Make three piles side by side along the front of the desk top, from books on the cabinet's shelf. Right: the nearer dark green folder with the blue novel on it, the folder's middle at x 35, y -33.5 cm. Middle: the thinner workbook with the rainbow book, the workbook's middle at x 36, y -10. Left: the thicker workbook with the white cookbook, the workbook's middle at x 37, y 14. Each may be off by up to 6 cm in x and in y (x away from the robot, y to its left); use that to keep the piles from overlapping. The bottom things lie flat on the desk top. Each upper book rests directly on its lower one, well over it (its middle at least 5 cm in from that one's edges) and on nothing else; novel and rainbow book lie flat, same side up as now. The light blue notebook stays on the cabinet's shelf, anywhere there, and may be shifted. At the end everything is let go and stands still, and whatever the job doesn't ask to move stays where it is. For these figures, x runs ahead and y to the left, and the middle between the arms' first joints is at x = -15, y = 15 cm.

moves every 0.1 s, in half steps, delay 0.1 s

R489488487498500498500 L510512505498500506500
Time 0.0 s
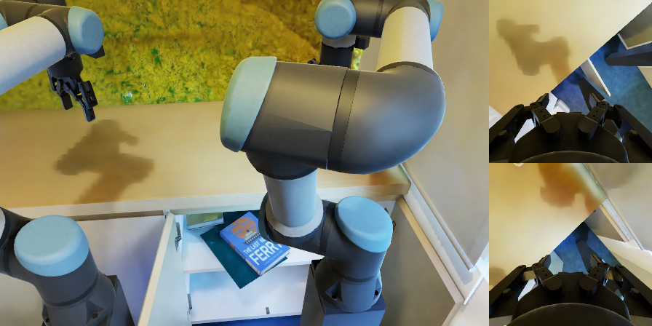C538 R555619464501600500579499438085 L399618452499600502580502440085

R478474474496498494500 L521522508495500512500
R462454451491498491500 L539540515492500525500
R453444437491498487500 L547552516490500531500
R444432422491498487500 L558562520493500539500
R441428416491496487500 L562568517493500543500
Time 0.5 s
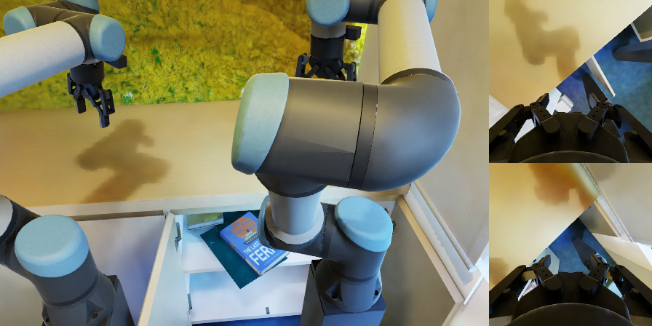C538 R548610455507600495579491440085 L407625455483599498579512440085

R441426410493496487500 L565570515497500544500
R443428410493496487500 L565570511499502544500
R445428406497496488500 L563568507505502544500
R447428406497496492500 L563568505507504544500
R450428404500496494500 L562566501511506543500
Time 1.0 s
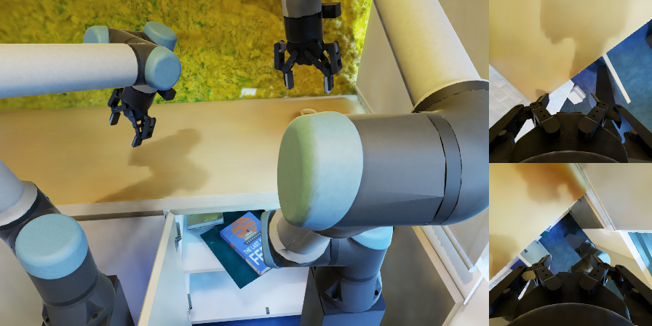C538 R535593435517598491580481443085 L422639458452588499570538440085

R452428403500496494500 L562566499513508543500
R454430401500496496500 L562566497517508541500
R456430401502496498500 L562568495517510539500
R460430401502496502500 L560568493521512536500
R462430399502496504500 L559566489523514536500
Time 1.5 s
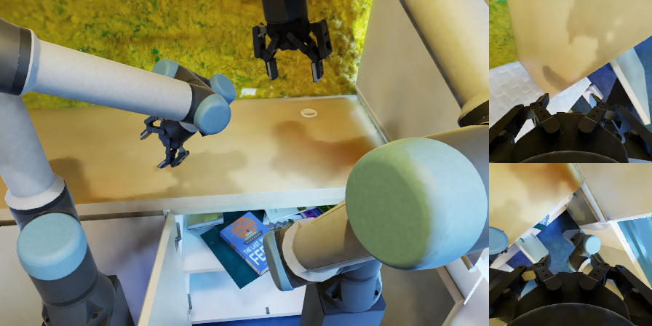C538 R524577413520598492581479445085 L437654459428568513551565443085

R464432396500496506500 L557566488525514534500
R464432396500496506500 L559568485525516532500
R468430396501496508500 L559570485526520528500
R470430396501496510500 L559570485528522526500
R476430396501496512500 L557570486530524524500
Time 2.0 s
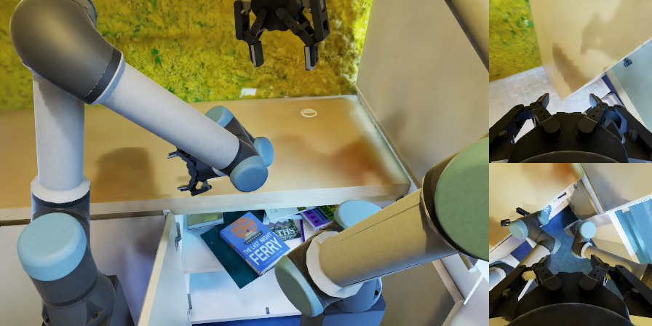C538 R516560390515599494584484448085 L452669456417544534526585453085

R478428395501496512500 L557572484530524524500
R482426397501496514500 L557576484530526520500
R484424397501496514500 L557578484529528518500
R491428404503498512500 L557584484529532514500
R495430412505498510500 L559588483529534512500
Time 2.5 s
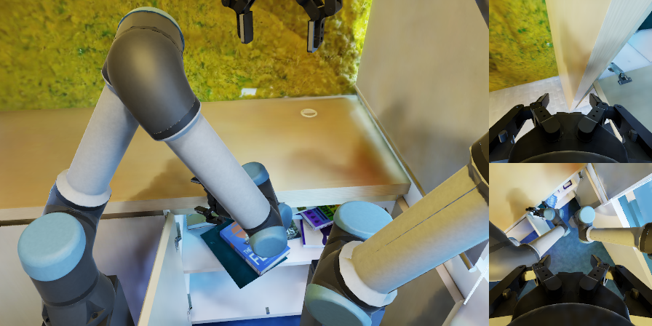C538 R511543366504600496586495450085 L465686453422520559504596472085

R501444432506500506500 L557596486525536508500
R504456448506498504500 L557598488523538506500
R504478474 L555606490518540505500
R501492490 L555610490516540503500
L552614492512542501500
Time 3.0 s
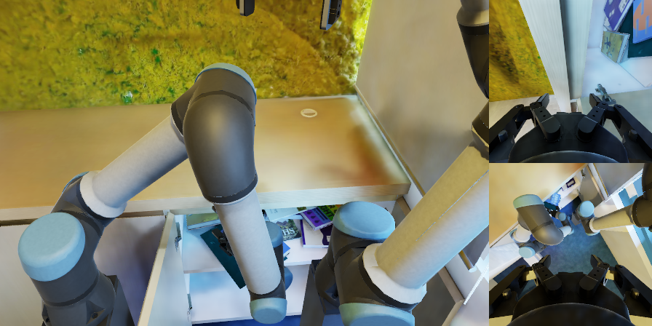C538 R511532354499600500587500451085 L479708450442504581494599491085

L552614492510542499500
L550616494508544499500
L550618494506542498500
L546620492502544498500
L546620492502542498500
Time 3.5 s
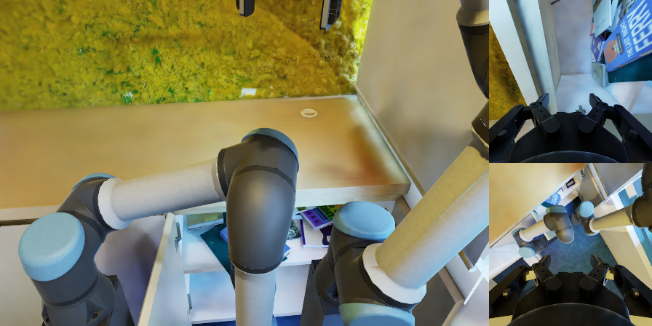C538 R511533354500600500587500451085 L491734448472499596494600500085

L541618491500544498500
L541618489500542496500
L537616483498544496500
L534614479500544496500
L528602476500542498500
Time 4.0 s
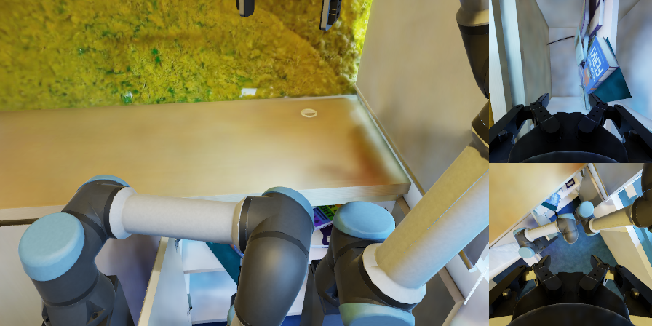C538 R511533354500600500587500451085 L501761445506500600498600501085

L524594476500538498500
L516572479498530500500
L511558483500524498500
L503530490500512500500
L500514496
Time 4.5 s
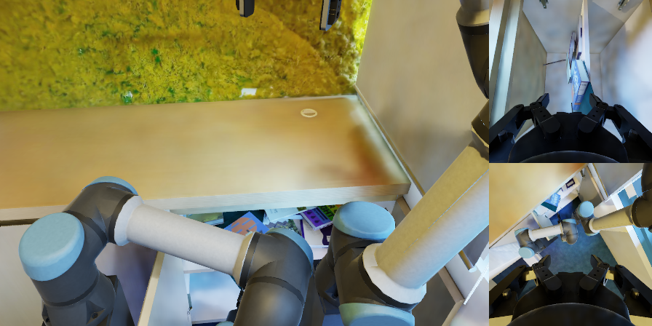C538 R511533354500600500587500451085 L506778440530500595500600500085

hold
hold
hold
L502512502500500502491
L506522506500500502491
L511530507500500502491
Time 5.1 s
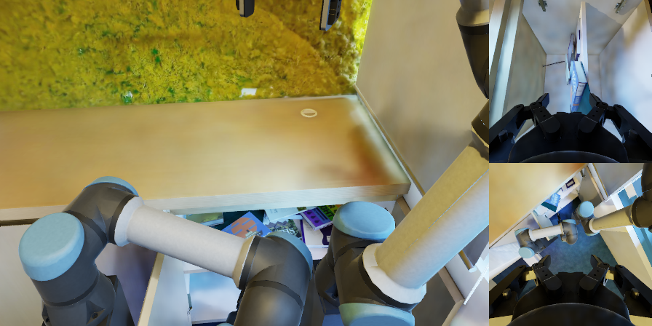C538 R511533354500600500587500451085 L507780440531500595500600500080

L504520506
L505520508
L505522512502500502500
L509528513
L509528513504498504500
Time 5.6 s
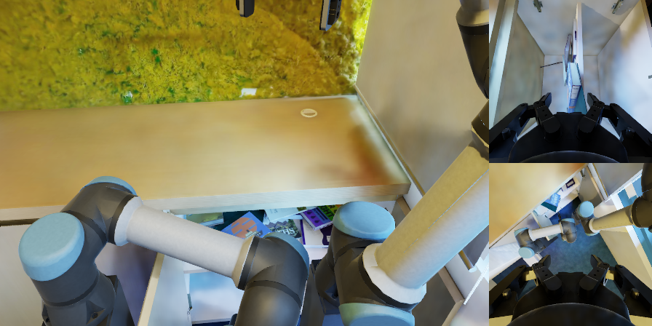C538 R511533354500600500587500451085 L509786442531500595499600500076

L505520510
L503516518
L504512524504498500500
L506516530504496502500
L506516530506494502500
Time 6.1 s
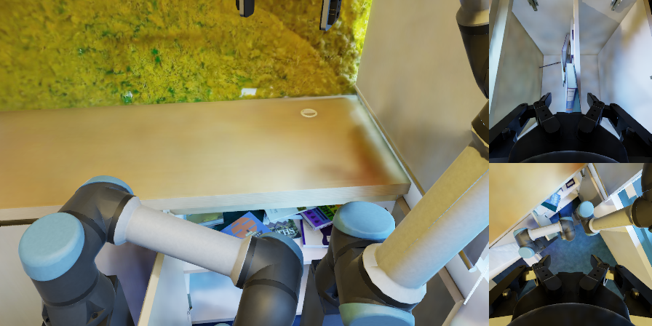C538 R511533354500600500587500451085 L512790445530498595499600503076

L506514526504496502500
L502506530504496502500
L502500530502496500500
L505496534
L507496534502494498500
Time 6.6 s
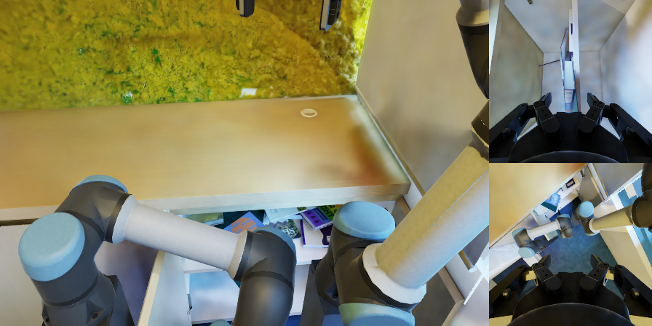C538 R511533354500600500587500451085 L513792451527495596498600505076

L509496533
L509494533502494500500
L507494534502496500500
L507494536502494500500
L509494533
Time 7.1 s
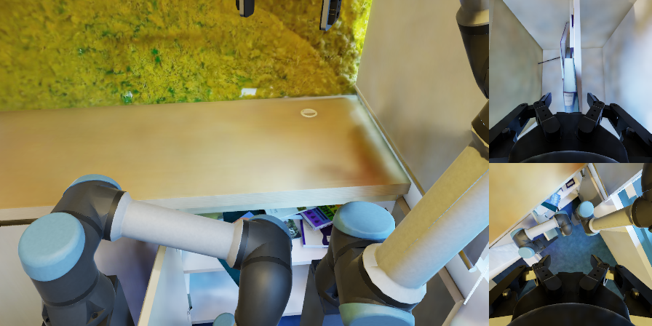C538 R511533354500600500587500451085 L514791459523494597498600507076

L509494533502494498500
L510492531
L509494533502494498500
L507496534
L506496524
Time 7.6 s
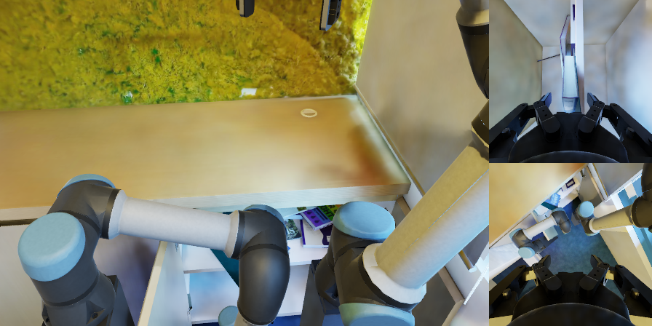C538 R511533354500600500587500451085 L515791466520493598498600508076

L505496512502498500460
L504496502502498500460
L502496502500498500460
L500498502500500500460
L500498502500500500460
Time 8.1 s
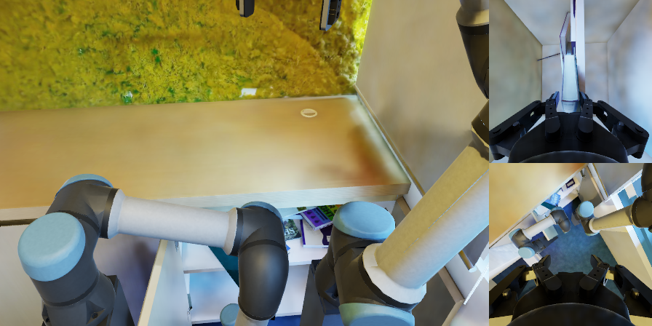C538 R511533354500600500587500451085 L516791468518492598498600508039

L500498500500500500465
L498500500500500500466
L500498500500500500466
L500498500500500500466
hold
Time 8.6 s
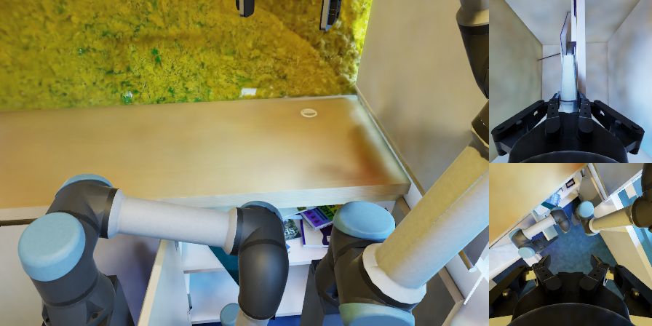C538 R511533354500600500587500451085 L516790468518492598498600509034

hold
hold
hold
L500486496
L498472494500502500490
L496454480500506500490
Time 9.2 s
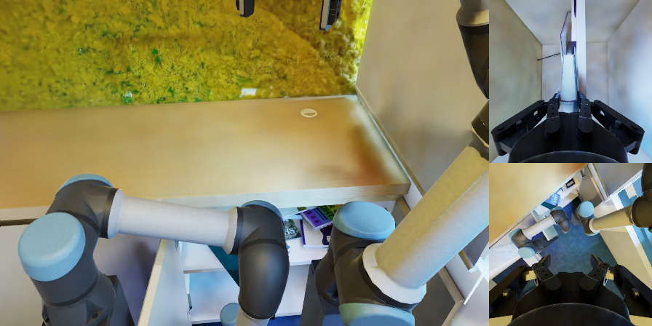C538 R511533354500600500587500451085 L516789468518492598498600508034

L496448470500508500490
L495452458498508500490
L495460456498506500490
L500476470
L503488486
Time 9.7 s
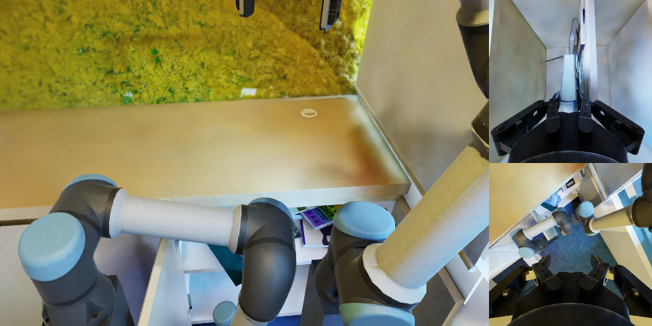C538 R511533354500600500587500451085 L513780461523493597498600507034

L506498500
L504498500
L504498500
L504498500
hold
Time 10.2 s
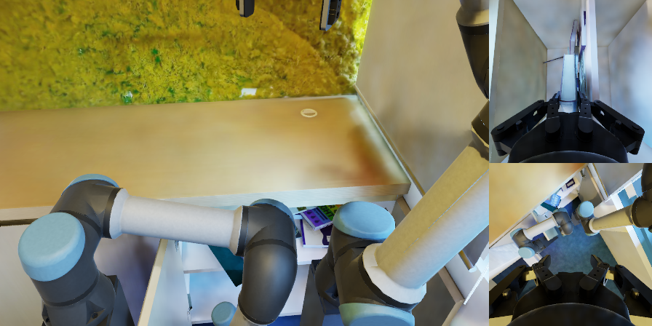C538 R511533354500600500587500451085 L514779460523493597498600507034

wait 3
L496492476498506500490
L492486454496510500490
L486474427494516500490
L484470419494518500490
L478456403492520503490
L478448397492520503490
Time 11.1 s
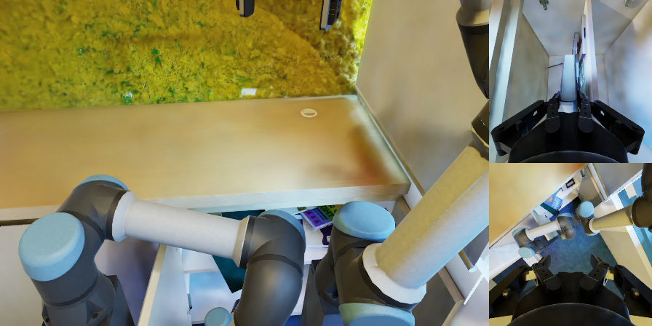C538 R511533354500600500587500451085 L512774447533497594498600504034

L480432393496516502490
L480424399498512500490
L483414405502508500490
L483412409504506500490
L487408411506502498490
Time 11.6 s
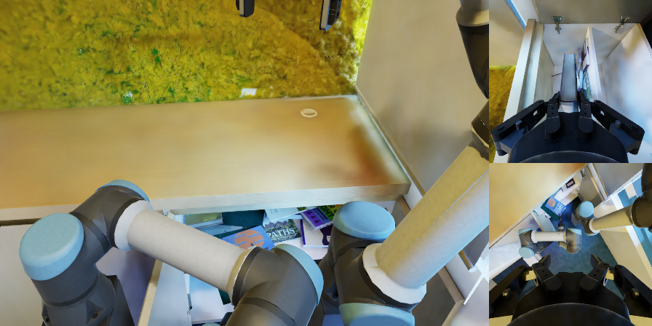C538 R511533354500600500587500451085 L508758424544499590498600502034

L483406413
L485402415506500498490
L482402417506500498490
L482402419508498497490
L478400423506496498490
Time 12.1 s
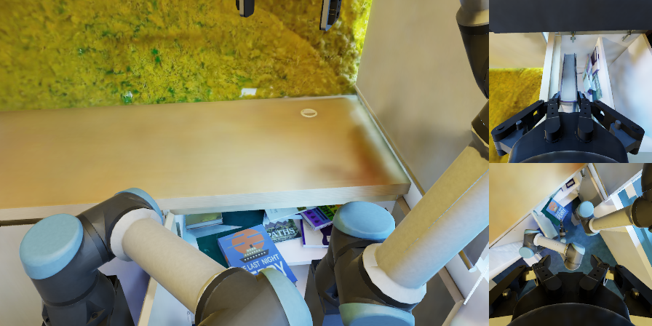C538 R511533354500600500587500451085 L506737403544495589500600505034

L478396425506496498490
L478394429504496498490
L483390435506496500490
L487386441506496500490
L495378458506494500490
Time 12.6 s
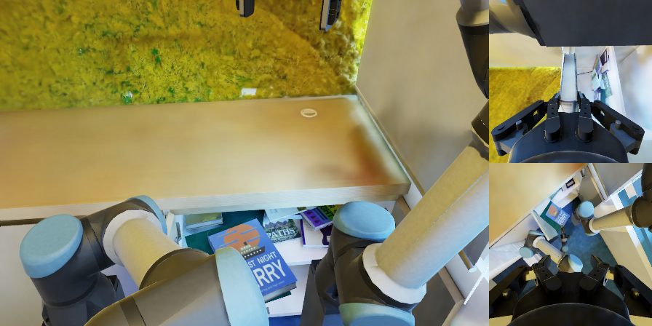C538 R511533354500600500587500451085 L502713386542491590502600508034

L498374476506492500490
L509378513506492502490
L519384539504494502490
L538408573498498504490
L547428591494500506490
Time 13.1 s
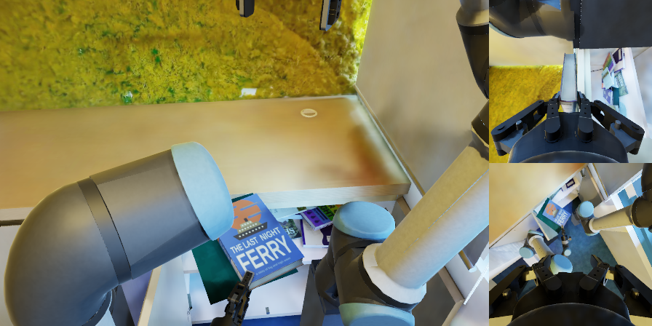C538 R511533354500600500587500451085 L505686385538489592502599511034

L558454606490504507490
L563466609491508509490
L567480611491512509490
L567486611493514509490
L567494609496516504490
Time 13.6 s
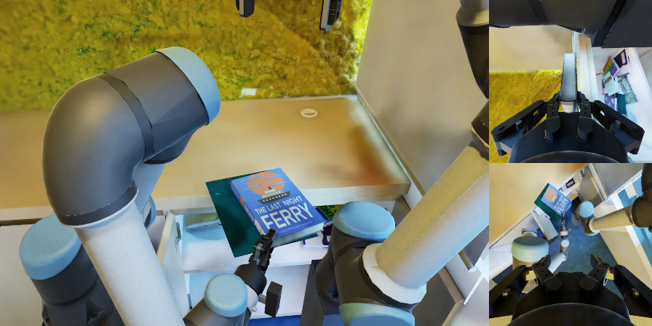C538 R511533354500600500587500451085 L520677408544498590497600503034

L569500609500520504490
L571508607504524500490
L572512605506526498490
L576518600506526496490
L582520598506528498490
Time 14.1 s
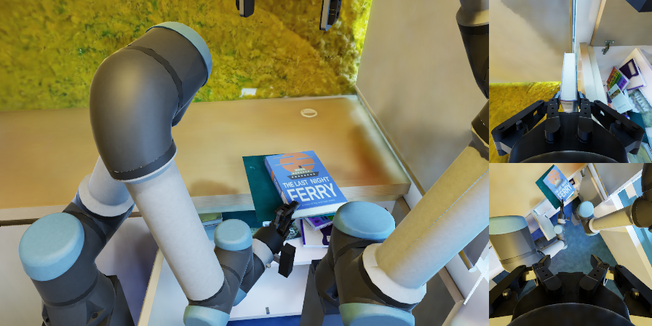C538 R511533354500600500587500451085 L537677432560497580499600504034

L587520591506526498490
L591516585504526496490
L588510569502520496490
L581506560502518496490
L566502545502514498490
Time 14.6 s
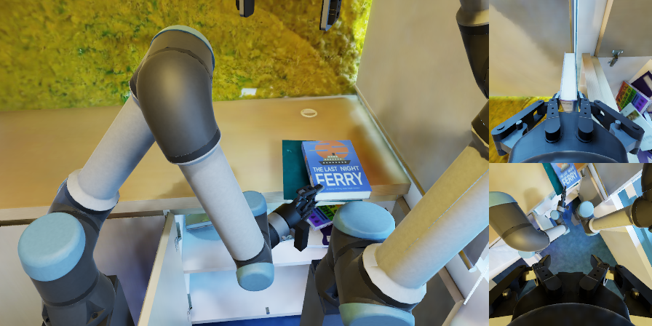C538 R511533354500600500587500451085 L557679450574493567503600507034

L555502540500512498490
L534512525498508500490
L522520520
L507532511496502504490
L503534510494500504490
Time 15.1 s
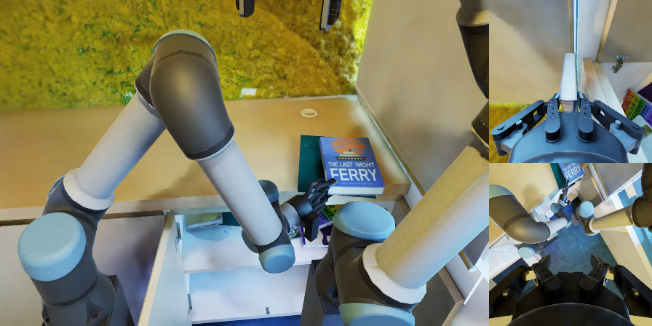C538 R511533354500600500587500451085 L566681457579492561504600507034

L498538506492500507490
L498536506492498505490
L500524504494500504490
L500512504
L500504502500500500532
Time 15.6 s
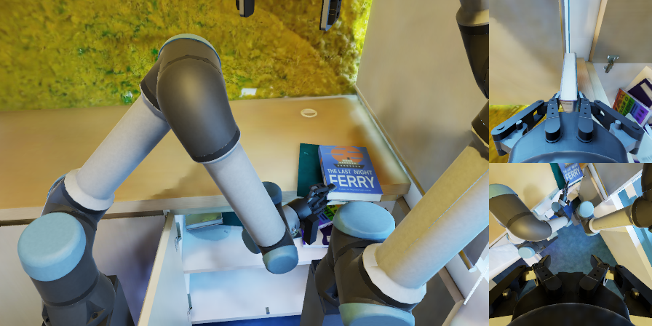C538 R511533354500600500587500451085 L566687458580499560500600502034

L500502504500498498532
L500502502500498498532
L500504502500498500525
L500504500500500500513
L498504500
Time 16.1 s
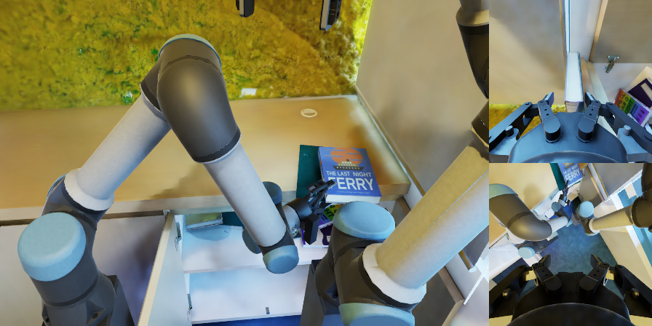C538 R511533354500600500587500451085 L567687458579498561501600502066

L498504500
L498504500
L498504500
hold
hold
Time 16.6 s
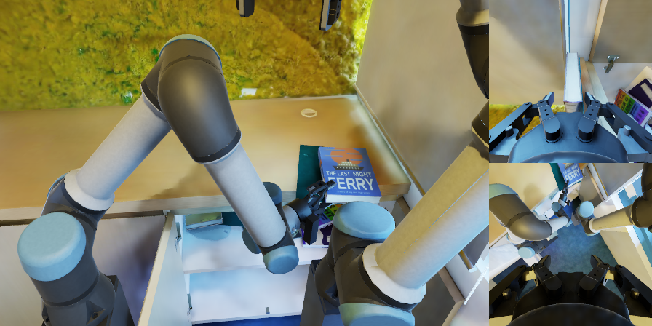C538 R511533354500600500587500451085 L566687458579498561501600502066

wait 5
L480500496498502502500
L457500493498506502500
L425500490498510502500
L407498489498512500500
L391496494498514500500
L388496501498514498500
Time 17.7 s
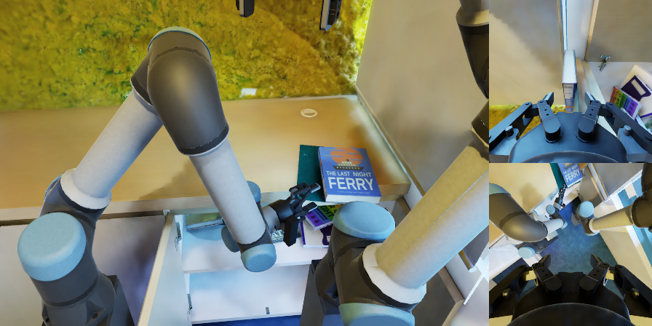C538 R511533354500600500587500451085 L552689456583501556499600500066

L398498506500514498500
L412498507500512498500
L445500510502508498460
L469500514502504498460
L493506519502500498460
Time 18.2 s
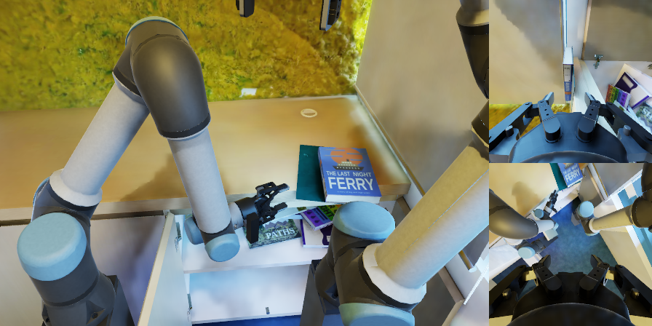C538 R511533354500600500587500451085 L532690457588501548499600500058

L502512524500500500460
L512514523500500500466
L514512523500500500474
L525506516500500498486
L533502511
